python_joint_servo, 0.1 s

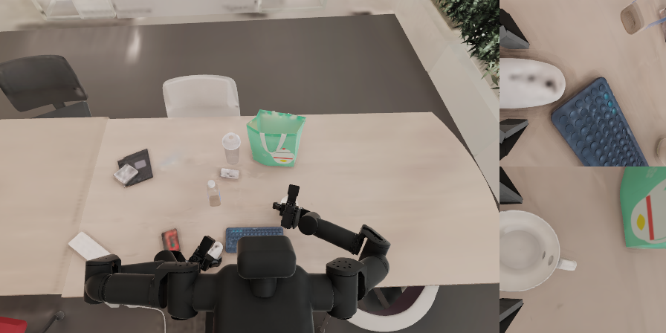R joints -38 -45 69 -111 -101 8 -75, 443 -160 72, 55 -13 -82, -23 -97 0, 107. L joints -29 81 -91 -132 61 11 33, 230 204 21, 49 -31 -82, -54 -84 0, 85. Camera -124 45 1414, 51 -1 -86, 0 -100 1
right.servo_j([-0.669, -0.791, 1.208, -1.939, -1.759, 0.145, -1.315])
right.gripper.move(0.107)
left.servo_j([-0.500, 1.407, -1.581, -2.307, 1.062, 0.195, 0.577])
left.gripper.move(0.085)

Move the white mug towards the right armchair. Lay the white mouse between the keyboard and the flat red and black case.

right.servo_j([-0.672, -0.790, 1.206, -1.940, -1.765, 0.149, -1.317])
left.gripper.move(0.088)
